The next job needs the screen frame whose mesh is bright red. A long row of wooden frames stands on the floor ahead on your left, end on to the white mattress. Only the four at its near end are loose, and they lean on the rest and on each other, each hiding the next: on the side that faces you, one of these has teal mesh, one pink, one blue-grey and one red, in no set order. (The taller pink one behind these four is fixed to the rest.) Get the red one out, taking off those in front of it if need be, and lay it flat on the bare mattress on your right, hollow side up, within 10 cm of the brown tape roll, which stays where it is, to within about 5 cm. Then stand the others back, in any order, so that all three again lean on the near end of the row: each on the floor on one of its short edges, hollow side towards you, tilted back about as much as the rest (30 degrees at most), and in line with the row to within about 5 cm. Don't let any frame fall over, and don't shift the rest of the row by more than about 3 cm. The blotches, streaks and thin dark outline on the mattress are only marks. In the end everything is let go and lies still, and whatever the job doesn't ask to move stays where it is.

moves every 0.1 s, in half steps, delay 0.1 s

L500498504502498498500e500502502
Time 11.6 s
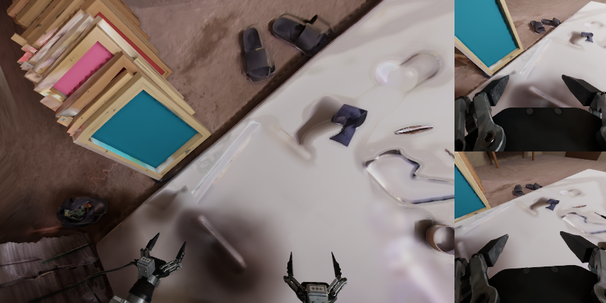C568 R497683218496557582600500505102e512608072 L390684222517558580598499480101e356608082

L498490520505496493500e501510508
L496482539509490487500e504520516
L492470559512484483500e504530524
L488462576518480476500e507538531
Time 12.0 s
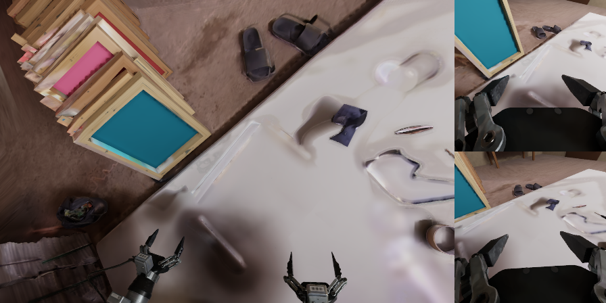C568 R497683218496557582600500505102e512608072 L389681228517553583599493485101e356610084

L481452588521476472500e508546539
L470450596523472467500e509550547
L461442605524468463500e510554555
L449440606524466459500e513554563
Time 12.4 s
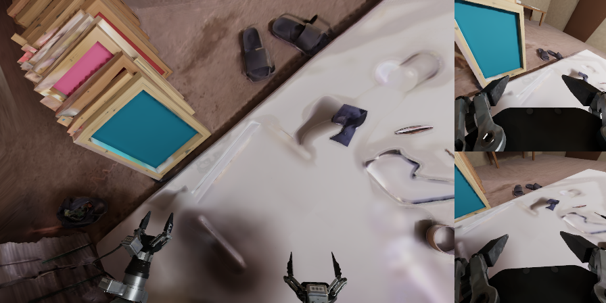C568 R497683218496557582600500505102e512608072 L383670249508534594595468504101e358620094

L441438605523464455500e513554569
L426444602521460454500e514552575
L420448599521460452500e515550581
L419456591521460450500e515546583
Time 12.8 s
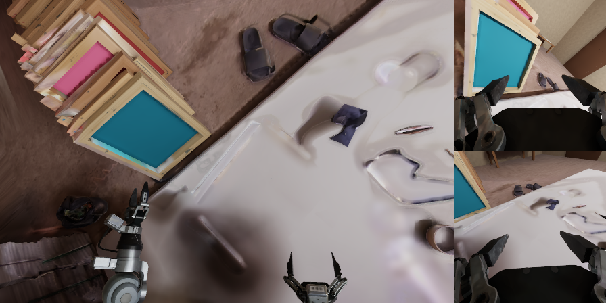C568 R497683218496557582600500505102e512608072 L371659267493520598577439518101e360629106

L418468583517460448500e513540585
L428478576512462446500e513536587
L435486571510464447500e513530587
L446496564509468449500e513524583
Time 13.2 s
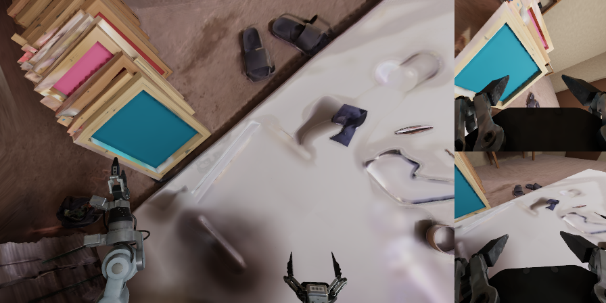C568 R497683218496557582600500505102e512608072 L355653283471517594540413528101e363637123

L460504557505472451500e512518577
L471508551503476455500e513514571
L483508546504480459500e511510565
L490510537500484464500e510506555
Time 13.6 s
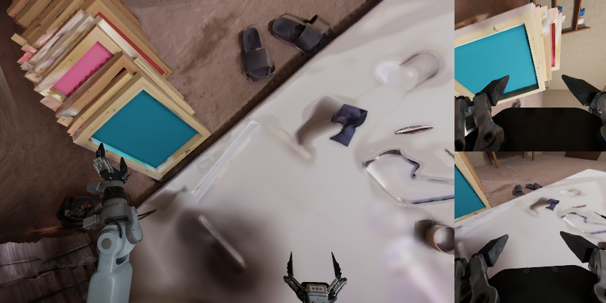C568 R497683218496557582600500505102e512608072 L346655295459527587497404529101e365641139

L497510530499488472500e507504546
L498504522500492480500e506502534
L501504514501496488500e504500520
L501502506501498494500e503500508
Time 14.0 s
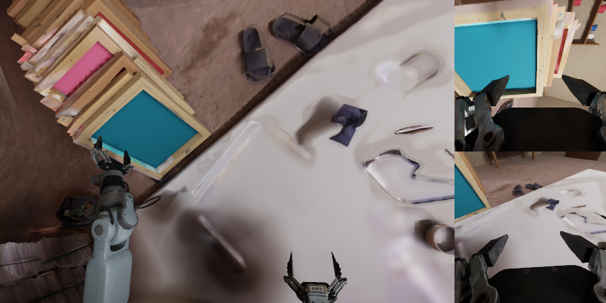C568 R497683218496557582600500505102e512608072 L346656299459534585481406528101e366641146

hold
hold
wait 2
L497500510
L496500519502498502500
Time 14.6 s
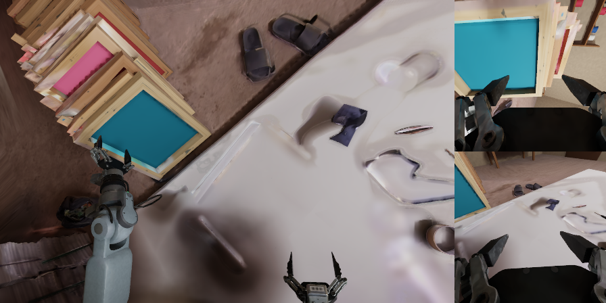C568 R497683218496557582600500505102e512608072 L346657300459534585479406528101e367641147

L492498539507498505487
L492502553507498507487
L490506561507500507481
L491504563507500507488
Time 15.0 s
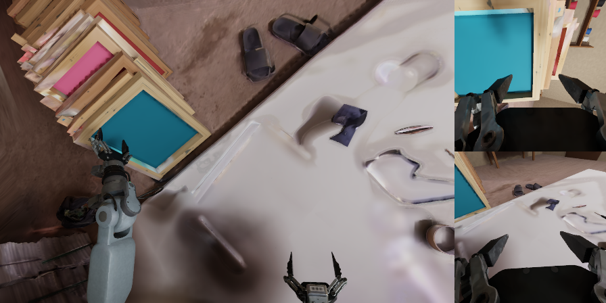C568 R497683218496557582600500505102e512608072 L344656308457529586482404523089e368641154

L486510562507498505484
L488510560504500504489
L492512535500500502493
L487508528500500502488
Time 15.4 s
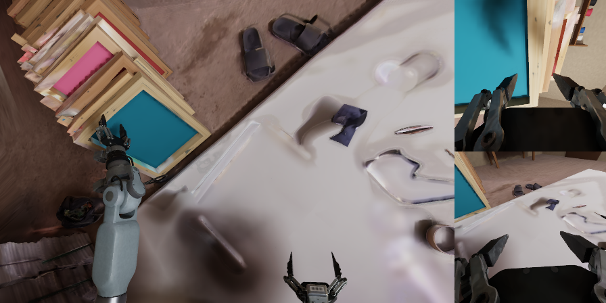C568 R497683218496557582600500505102e512608072 L341657321455523586486403519071e370640165

L485508530502500502490e485490532
L483506530500498500493e483488532
L489506525
L494504521500502500492
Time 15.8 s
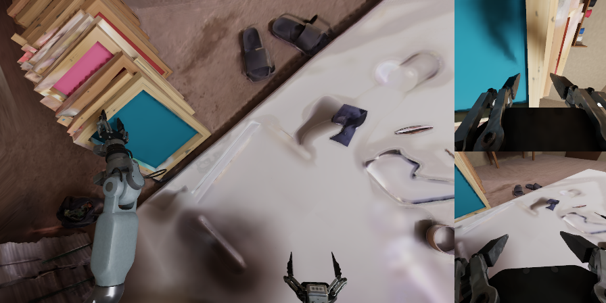C568 R497683218496557582600500505102e512608072 L338658326455523586486403518061e368638170

L494506517500502502493
L491506513500500502495
L491502513
L491502513
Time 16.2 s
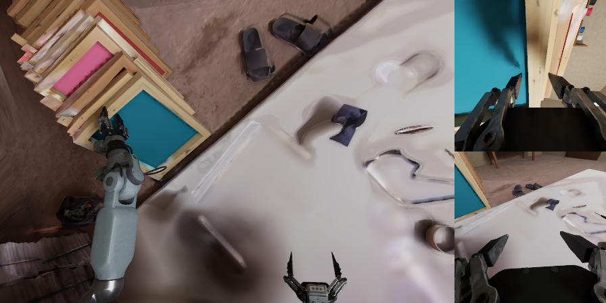C568 R497683218496557582600500505102e512608072 L337659329455522587487403518054e368637173

L491502513
L493502509e485494510
L496502502e484496504
hold
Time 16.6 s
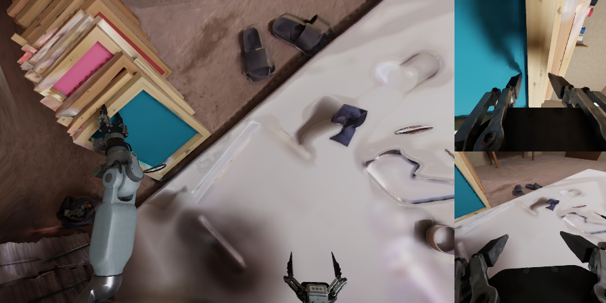C568 R497683218496557582600500505102e512608072 L336659331455522586486403518054e367636175

hold
hold
hold
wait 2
L500500500500500500460
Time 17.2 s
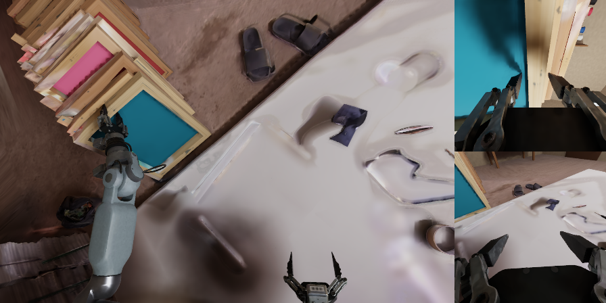C568 R497683218496557582600500505102e512608072 L336659331455522587487403518054e367636175

L500500500500500500460
L500500500500500500460
L500500500500500500468
L500500500500500500468
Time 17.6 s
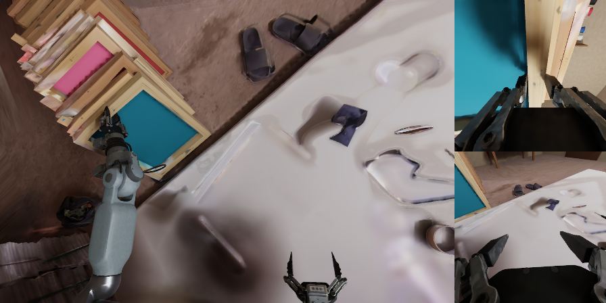C568 R497683218496557582600500505102e512608072 L336659331455522587487403518032e366636175

L500500500500500500468
L502490498
L506482495
L511456489504500504490
L516430484509500507490
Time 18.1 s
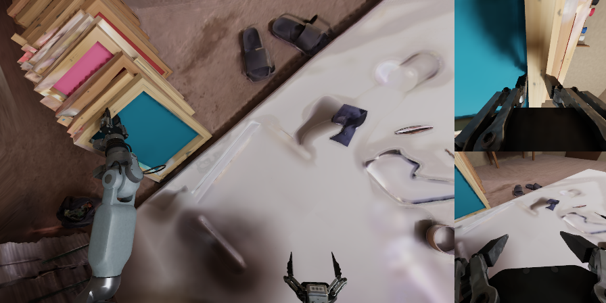C568 R497683218496557582600500505102e512608072 L337660329455524586486403519032e366636174

L520400482513502509490
L524384477515502508490
L526384475515502508490
L526390477515502508490
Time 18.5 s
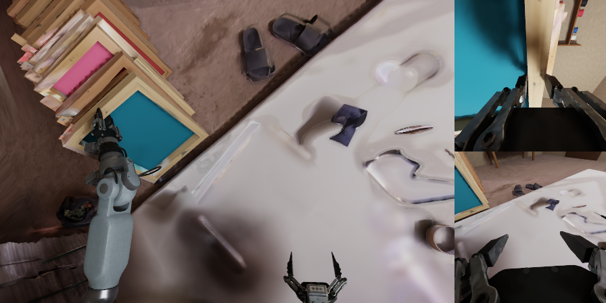C568 R497683218496557582600500505102e512608072 L341643323454516587491401514032e364638168

L518416484513500507490e515508486
L511438491511500505490e523508492
L504464496
L498472498
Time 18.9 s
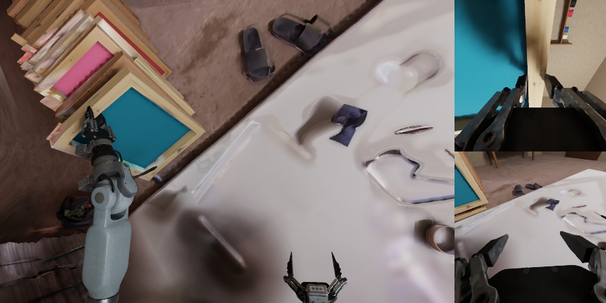C568 R497683218496557582600500505102e512608072 L344635321454512588494401510032e365639166

L496474500
L496476502
L496476502
L496476502
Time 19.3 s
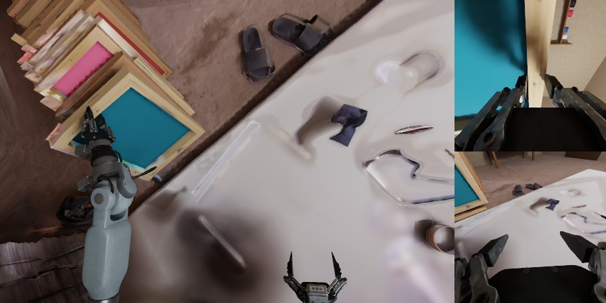C568 R497683218496557582600500505102e512608072 L344634321454511588494401509032e366639165

L498480502
L500486502
L500492502
L500496500
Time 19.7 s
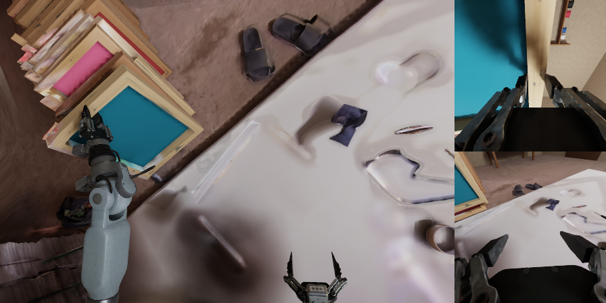C568 R497683218496557582600500505102e512608072 L344632321454510588494400508032e366639166

hold
hold
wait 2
L507502493498502498490
L515504488498506498490
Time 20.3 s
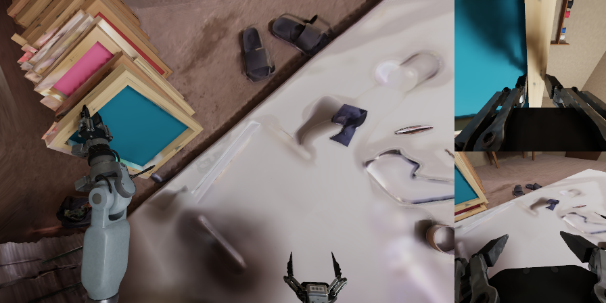C568 R497683218496557582600500505102e512608072 L344631321454510588494400508032e365639165

L529506473496512496490
L538508460491514495490
L543510453491518493490e488506445
L545508451491520495490e486504443
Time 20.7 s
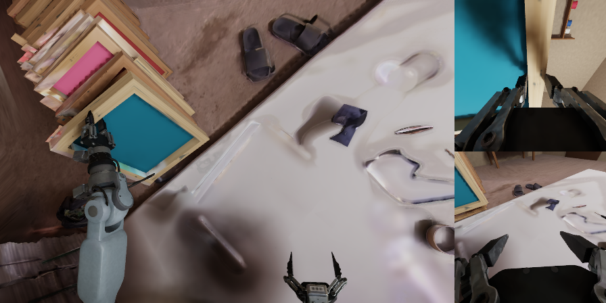C568 R497683218496557582600500505102e512608072 L350632315462514591493401512032e363639159

L533512446489516493490
L528512445489516493490
L524512443489518495490
L522516441487518495490
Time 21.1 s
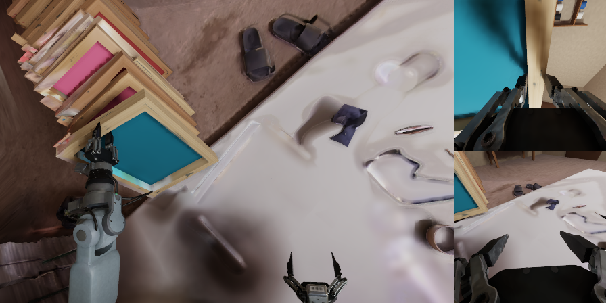C568 R497683218496557582600500505102e512608072 L358634304475522594491403520032e359639147

L520518442485518495490
L526516441487518495490
L528518441487518495490
L532524440485518495490
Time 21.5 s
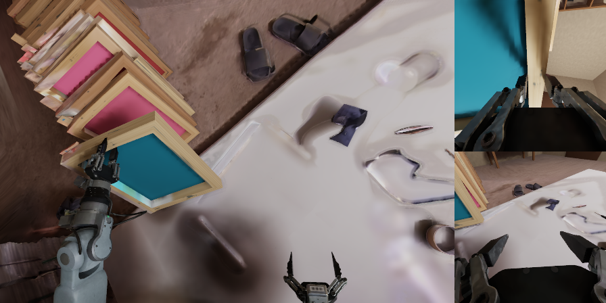C568 R497683218496557582600500505102e512608072 L363637293489531594491405530032e352636136

L534524440485516495490
L536524442486516497490
L540526441486518497490
L540526441486516497490
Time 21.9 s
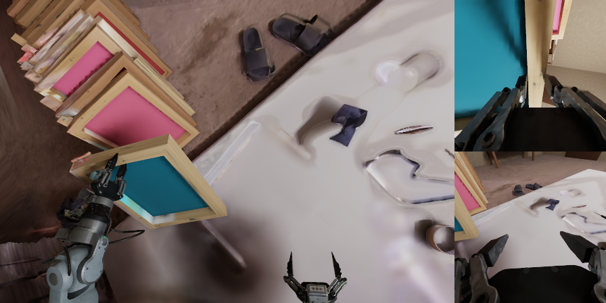C568 R497683218496557582600500505102e512608072 L371641281501540592494409540032e347632127

L540528443486516497490
L545528445486518497490
L545532447486518499490
L545536449486518499490
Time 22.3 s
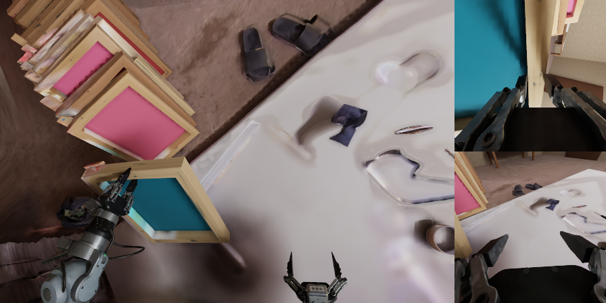C568 R497683218496557582600500505102e512608072 L379646271513548587498412548032e343628121

L549540451486520499490
L549542453486522499490
L550544455486522499490
L548544457486522499490
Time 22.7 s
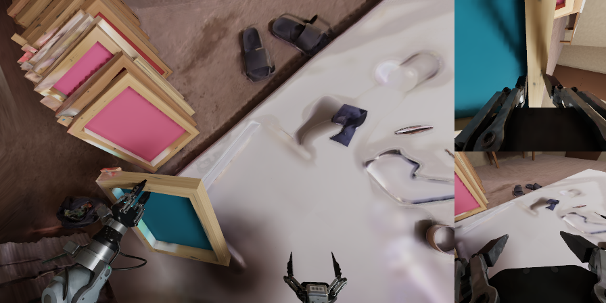C568 R497683218496557582600500505102e512608072 L389652262525554580507416554032e339625118

L550546455486522499490
L547548453486520501490
L549550453486520501490
L549548453486520501490
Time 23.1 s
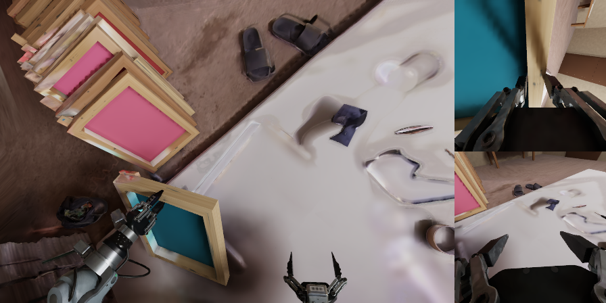C568 R497683218496557582600500505102e512608072 L398658255536559572516420558032e336623118

L543554467484516504490
L540556482482512504490
L529558507480506504490
L523560526479502506490
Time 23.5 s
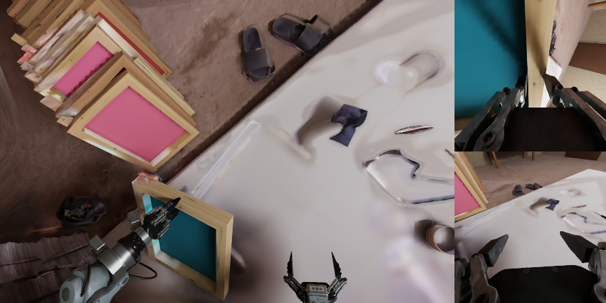C568 R497683218496557582600500505102e512608072 L407667250541567562525427563032e336624123

L520562536479500506490
L520564534479500506490
L515570531479500506490
L515572529479500506490
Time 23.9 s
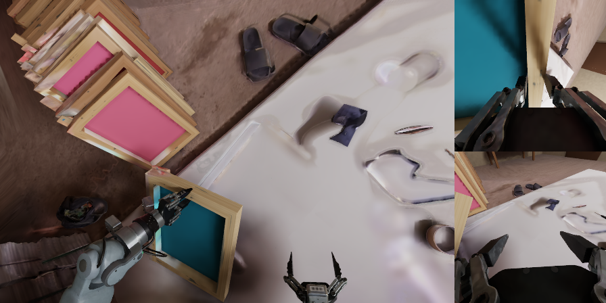C568 R497683218496557582600500505102e512608072 L410678258538576552529437572032e340630138

L513574527477500506490
L513574525477500506490
L512574521477500506490
L512578517477500508490
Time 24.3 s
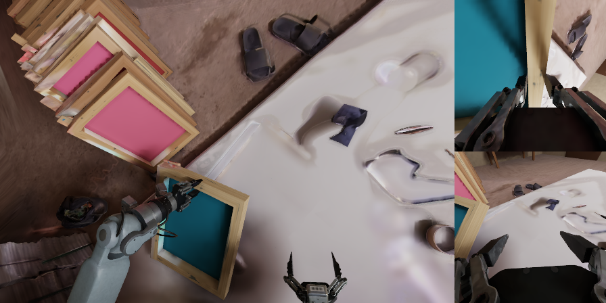C568 R497683218496557582600500505102e512608072 L413691265534584542532448579032e347634152

L509580513477500508490
L509580511477500506490
L507580507475498507490
L504580504475498509490
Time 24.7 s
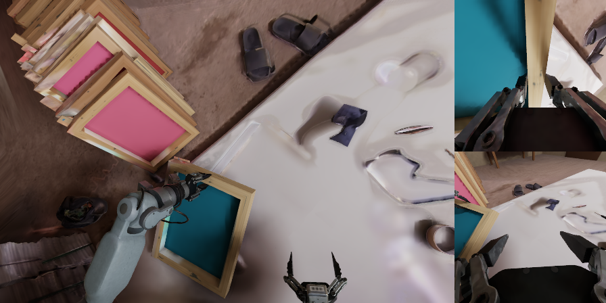C568 R497683218496557582600500505102e512608072 L415704270529591531534460585032e355636165

L504582502475500509490
L504576498477500506490
L499554492483500506490
L499546488485500506490e506488536
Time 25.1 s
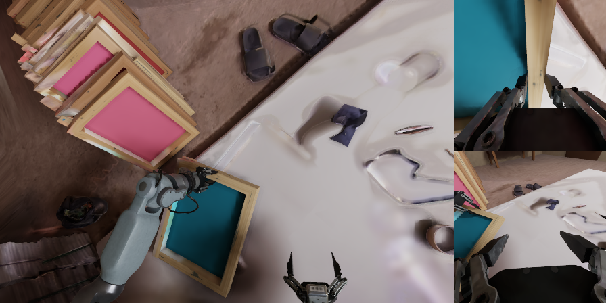C568 R497683218496557582600500505102e512608072 L416718273524595518535474590032e363635177

L499546488484500504490e506486536
L497544488486500503490
L497536486488500503490
L503530486490500503490
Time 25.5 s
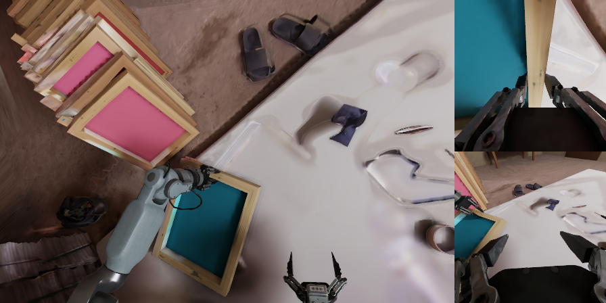C568 R497683218496557582600500505102e512608072 L416724274523597513536479591032e365633182

L501528486490500503490
L501526486490500503490e502490522
L501524486490500503490e498488522
L497524486490500503490
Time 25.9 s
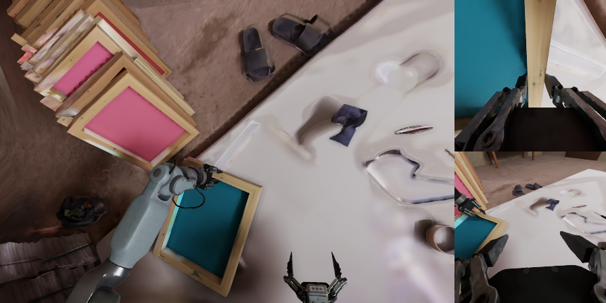C568 R497683218496557582600500505102e512608072 L417728274521597510536483592032e367631186

L494522485492500503490
L498516484494500501490
L500512484494500501490
L500510484494500501490
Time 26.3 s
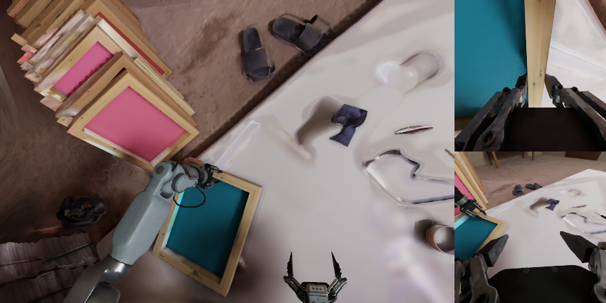C568 R497683218496557582600500505102e512608072 L417729274520598508536485592032e367630188

L500508484
L500508484
L500508484
L501506486
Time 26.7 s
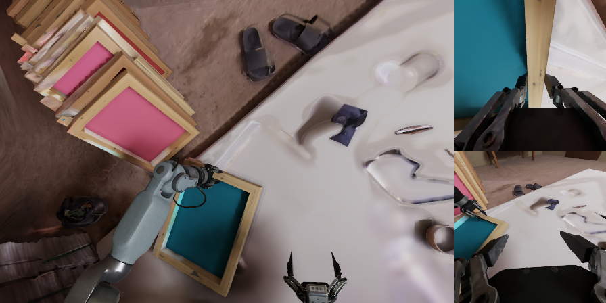C568 R497683218496557582600500505102e512608072 L417730274520598507536486592032e368630188

L499504492
L499504494
L500502496
hold
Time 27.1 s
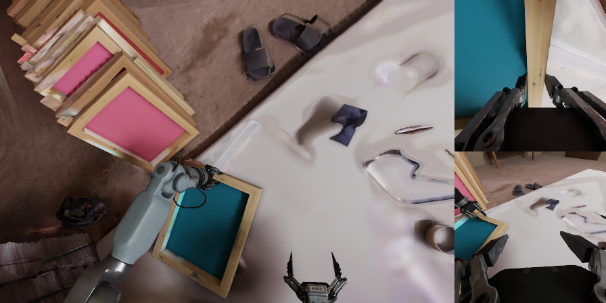C568 R497683218496557582600500505102e512608072 L416731273520598506536487592032e368630188

hold
L500500498500500500532
L500498498500500500532
L498498502500500500528
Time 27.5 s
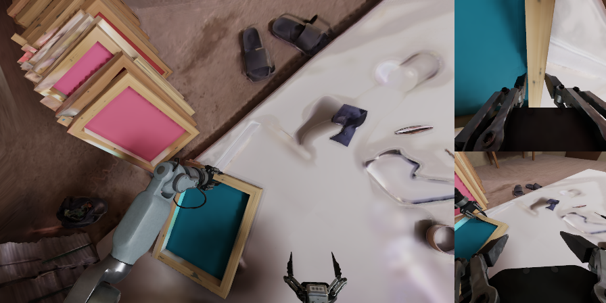C568 R497683218496557582600500505102e512608072 L417730272520598506537487592044e368630188

L496502500500498500510
hold
hold
hold
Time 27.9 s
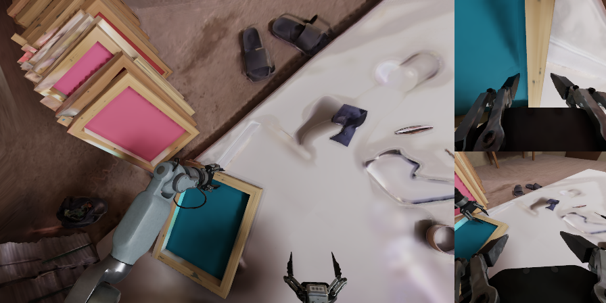C568 R497683218496557582600500505102e512608072 L417730272520598506536487592063e367630188

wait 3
L496484498
L494470499
L486440501502500500505
L480418500504498500505
L471414509510494501507
